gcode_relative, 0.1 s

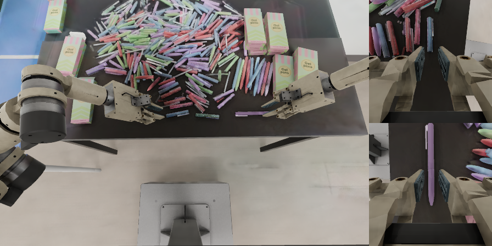R 509 -279 37, 0 37 -93, 100 0 0, 23. L 495 84 56, 10 -52 -85, -98 -19 0, 21. Base. Head 0 74. Camera 305 0 592, 28 0 -96, -1 -100 0

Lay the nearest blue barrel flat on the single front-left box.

T1 G91 G1 X-0.2 Y-1.8 Z3.4 A0.0 B0.0 C0.0 S23.8
T2 G91 G1 X0.0 Y0.0 Z0.0 A0.0 B0.0 C0.0 S20.2
